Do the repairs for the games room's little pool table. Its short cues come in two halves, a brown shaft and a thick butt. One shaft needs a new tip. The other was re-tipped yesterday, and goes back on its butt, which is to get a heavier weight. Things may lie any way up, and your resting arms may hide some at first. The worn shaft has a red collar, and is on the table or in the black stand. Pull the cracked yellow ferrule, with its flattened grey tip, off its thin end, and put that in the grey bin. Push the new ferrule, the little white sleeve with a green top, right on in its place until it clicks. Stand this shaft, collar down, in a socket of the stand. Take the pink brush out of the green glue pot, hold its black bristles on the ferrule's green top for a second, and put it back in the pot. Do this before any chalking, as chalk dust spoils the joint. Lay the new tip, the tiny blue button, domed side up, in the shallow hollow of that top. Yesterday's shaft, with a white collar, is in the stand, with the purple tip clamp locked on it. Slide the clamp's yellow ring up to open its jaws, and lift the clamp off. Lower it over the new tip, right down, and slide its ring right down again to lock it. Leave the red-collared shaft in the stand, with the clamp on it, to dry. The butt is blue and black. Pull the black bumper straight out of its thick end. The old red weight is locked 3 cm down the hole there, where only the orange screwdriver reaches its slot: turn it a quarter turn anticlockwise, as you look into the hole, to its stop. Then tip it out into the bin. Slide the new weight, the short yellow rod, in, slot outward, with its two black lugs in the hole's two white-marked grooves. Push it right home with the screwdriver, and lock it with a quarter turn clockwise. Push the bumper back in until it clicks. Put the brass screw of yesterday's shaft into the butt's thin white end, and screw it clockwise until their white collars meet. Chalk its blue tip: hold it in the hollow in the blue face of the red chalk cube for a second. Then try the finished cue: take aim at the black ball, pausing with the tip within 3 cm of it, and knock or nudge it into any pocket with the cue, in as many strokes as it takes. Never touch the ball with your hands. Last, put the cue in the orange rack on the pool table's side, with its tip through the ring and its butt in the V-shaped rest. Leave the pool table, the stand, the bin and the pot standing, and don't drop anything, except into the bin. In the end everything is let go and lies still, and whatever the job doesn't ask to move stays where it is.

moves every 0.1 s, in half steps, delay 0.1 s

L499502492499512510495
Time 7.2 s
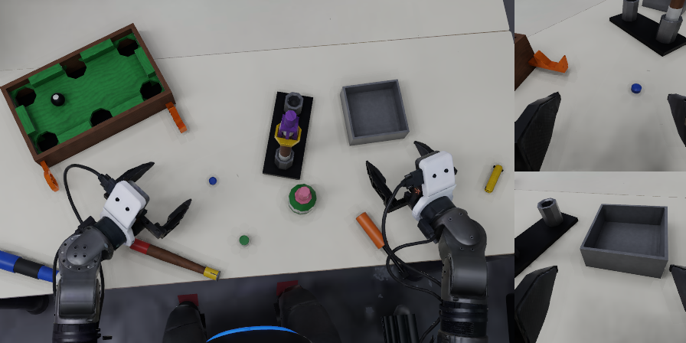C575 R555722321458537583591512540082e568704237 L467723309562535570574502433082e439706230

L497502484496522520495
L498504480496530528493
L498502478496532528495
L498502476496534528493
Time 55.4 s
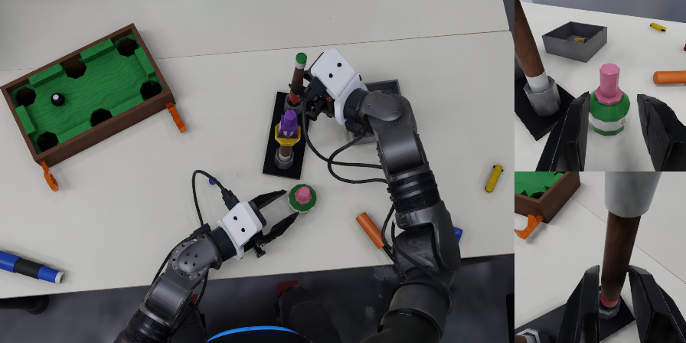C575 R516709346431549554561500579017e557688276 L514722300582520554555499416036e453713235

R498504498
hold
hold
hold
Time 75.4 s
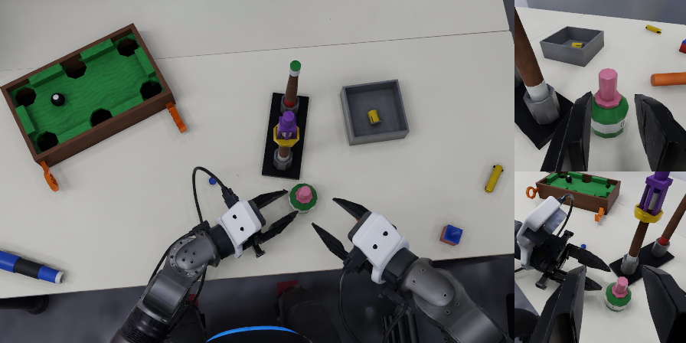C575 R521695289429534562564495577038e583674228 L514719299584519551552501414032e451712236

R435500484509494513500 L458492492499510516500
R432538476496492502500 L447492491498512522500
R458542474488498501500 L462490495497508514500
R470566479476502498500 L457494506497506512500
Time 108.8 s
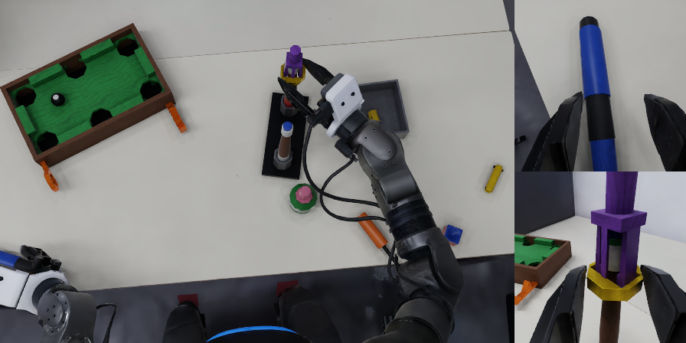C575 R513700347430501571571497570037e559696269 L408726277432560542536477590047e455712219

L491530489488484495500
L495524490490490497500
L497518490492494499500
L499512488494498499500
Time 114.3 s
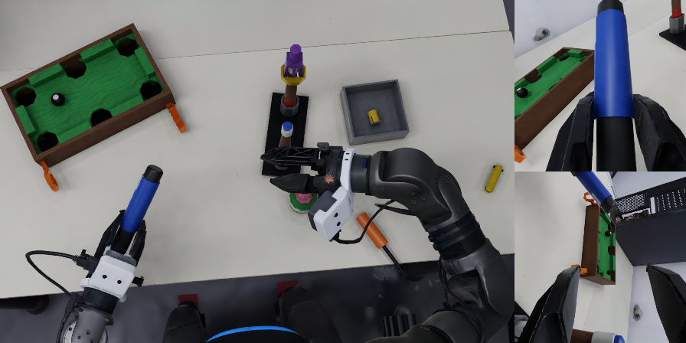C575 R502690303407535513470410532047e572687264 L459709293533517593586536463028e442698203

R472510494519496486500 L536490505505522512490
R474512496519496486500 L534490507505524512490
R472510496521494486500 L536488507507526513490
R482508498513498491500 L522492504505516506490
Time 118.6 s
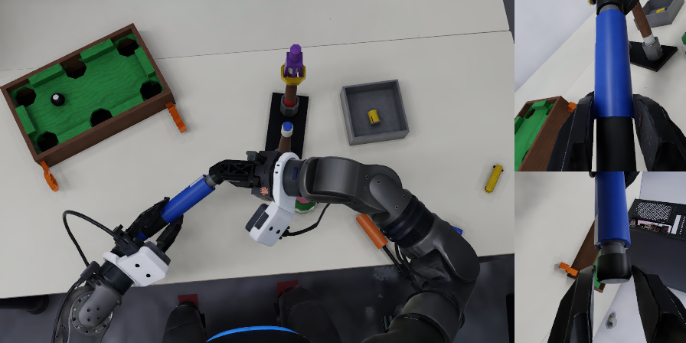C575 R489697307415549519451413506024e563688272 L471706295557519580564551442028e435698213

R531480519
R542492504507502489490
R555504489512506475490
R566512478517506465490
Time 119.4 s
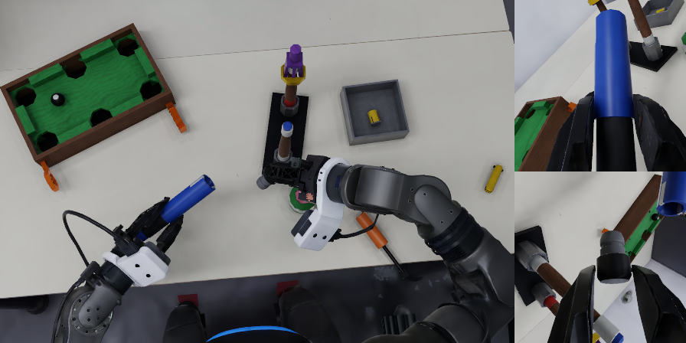C575 R510700305435568533428431500024e574680264 L471706295557519580564551442028e435698213

R556512497512504477490
R566516500512504475490
R564518500512504475490
R562516501514504475490
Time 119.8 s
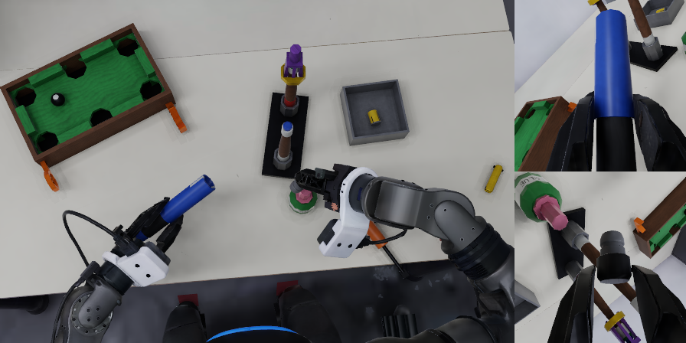C575 R521703305447575539418443498024e579676258 L471706295557519580564551442028e435698213

R570520506514506473490
R568520506512506475490
R567520510514504475490
R571522512515504471490
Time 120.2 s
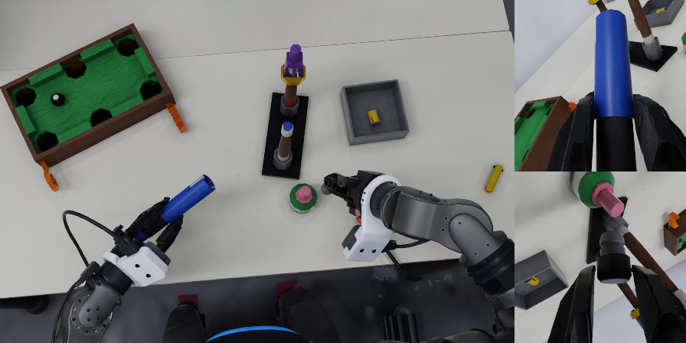C575 R532708305459579545411455498024e582672252 L471706295557519580564551442028e435698213

R569522512514506473490
R571524516514506473490
R575528520517508469490
R569526520515506471490
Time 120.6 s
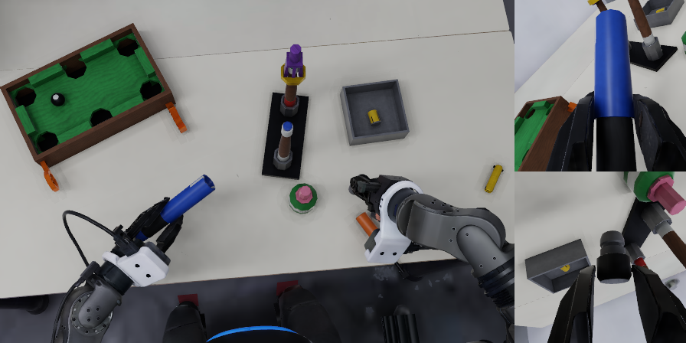C575 R543713306473581552405470497024e583671248 L471706295557519580564551442028e435698213

R570530522515508471490
R572536524515508469490
R566534522513508471490
R564544522513508471490
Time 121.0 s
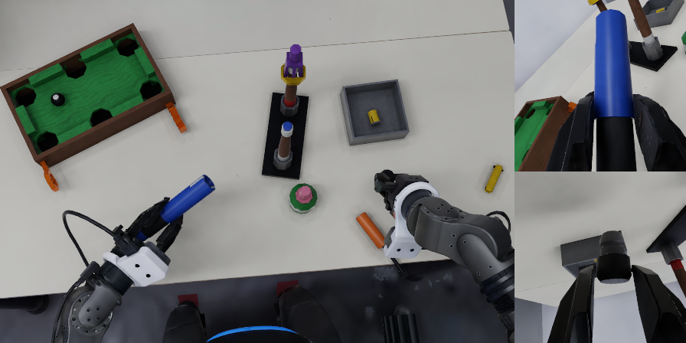C575 R553718310488579560401486499024e583673246 L471706295557519580564551442028e435698213

R564554522513508469490
R553546515508506475490
R534542507503504484490
R518542502501502492490
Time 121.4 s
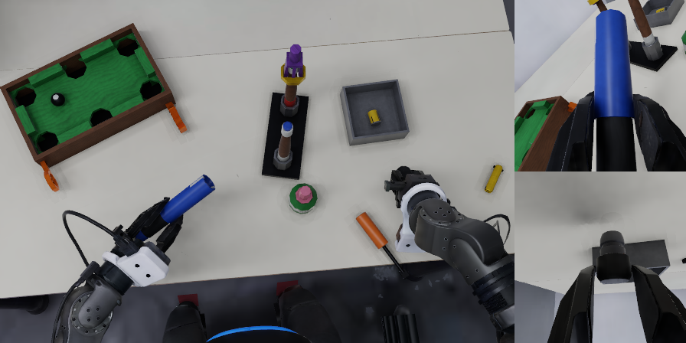C575 R561726313499577564400498502024e582678246 L471706295557519580564551442028e435698213

R512540499
R512530499
R512516499
R510508499
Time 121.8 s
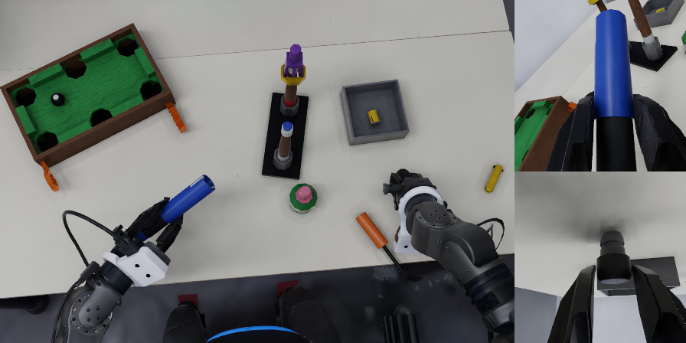C575 R561731313500576564400498502024e582681246 L471706295557519580564551442028e435698213

R508502499
R508502497
R508502497500500498517
R508502497500500498517
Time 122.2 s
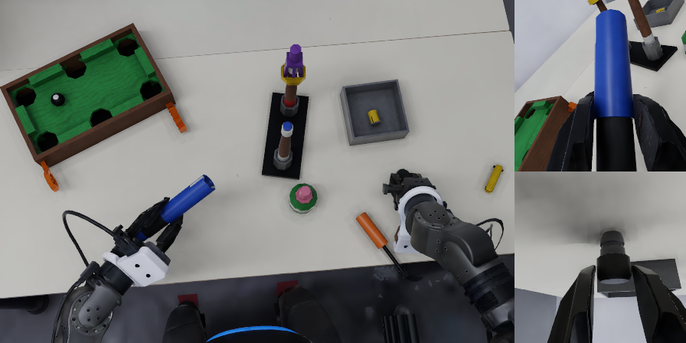C575 R561732313500576565400498502026e581681246 L471706295557519580564551442028e435698213

R508502499500500496514
R506498501
R504500500
hold
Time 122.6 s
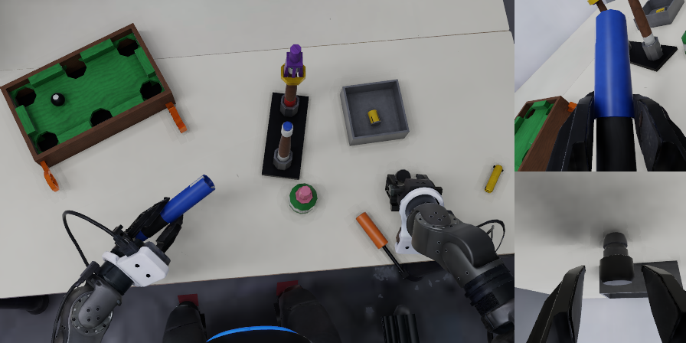C575 R562732313501576565400499502039e582680245 L471706295557519580564551442028e435698213

hold
R501478490
R500456478
R492448475494496501500
R484452481488494503500
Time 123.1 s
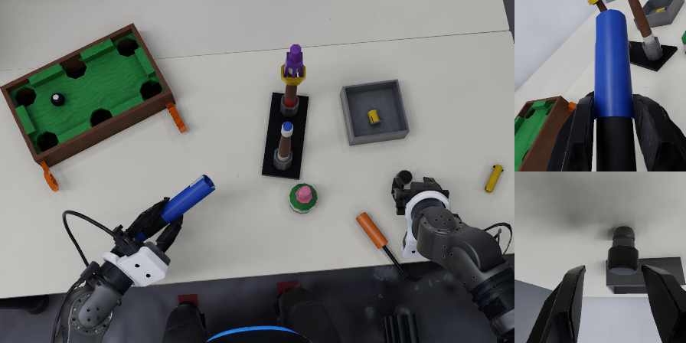C575 R563726310503577564400502502039e583676245 L471706295557519580564551442028e435698213

R485470485476488500500
R487486483464484497500
R494500481458482492500
R498512472453482490500
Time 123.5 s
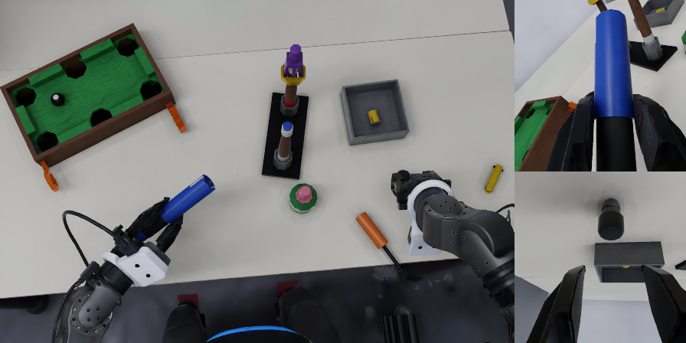C575 R561719311499584554400504491039e582670250 L471706295557519580564551442028e435698213

R499518466451482488500
R497518466449482490500
R495518463449482490500
R495516463451482488500
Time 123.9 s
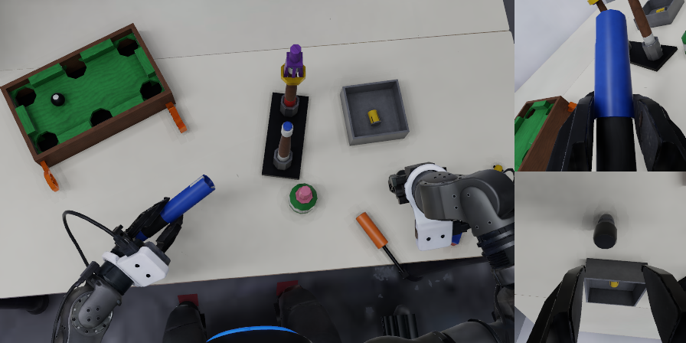C575 R559719308501595532403508478039e578669260 L471706295557519580564551442028e435698213

R495514465453480486500
R491512467455480488500
R489510467455480486500
R491510467455480484500
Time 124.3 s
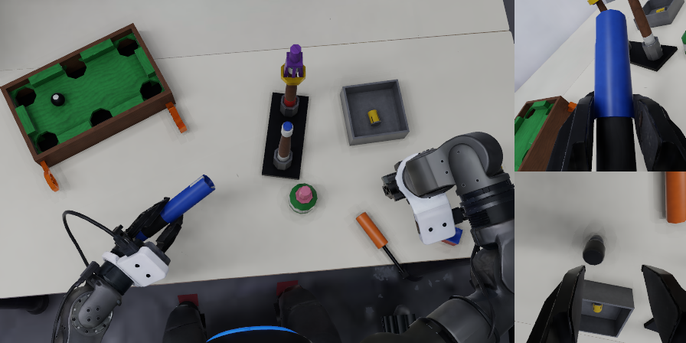C575 R557719305504599510407508464039e571666271 L471706295557519580564551442028e435698213

R493516465453480482500
R501522460454482478500
R499520462458484474500
R495516463460482474500
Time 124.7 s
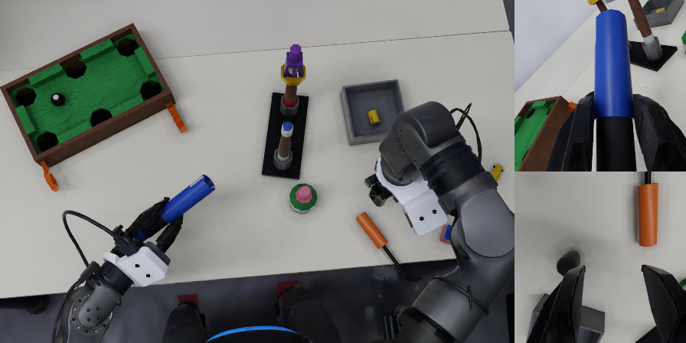C575 R552721300514598487414505450039e561659279 L471706295557519580564551442028e435698213

R489516465466486473500
R495516469475490470500
R490512471480496476500
R494510479490502479500
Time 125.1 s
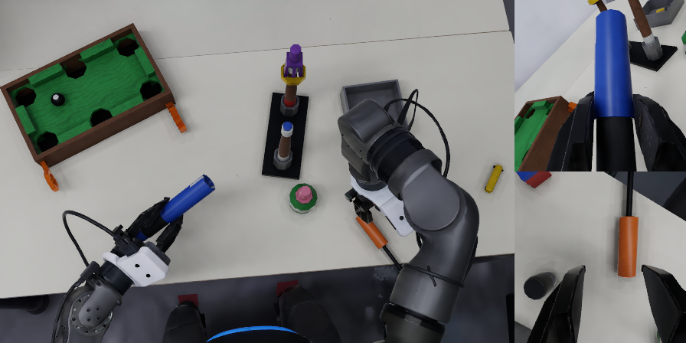C575 R549725294529591471420507440039e550659284 L471706295557519580564551442028e435698213

R499510486498506482500
R499510490501508484500
R499508492503506486500e468484503
R499506494503506486500e468484503
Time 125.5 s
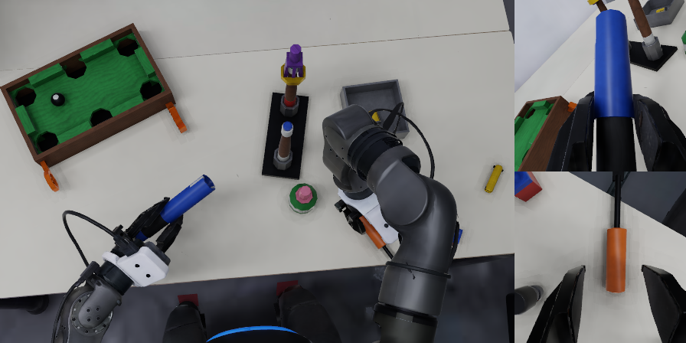C575 R548727292536588469419513442039e544659286 L471706295557519580564551442028e435698213

R503508492503504486500
R505510490501506486500
R504504498503504490500
R504498504503502492500
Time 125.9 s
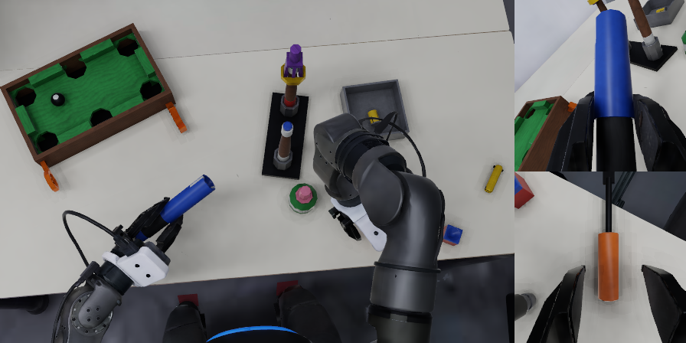C575 R547729289540586468419517444039e541659286 L471706295557519580564551442028e435698213

R507494507503502494500
R507492509503500494500
R507492507
R507494507
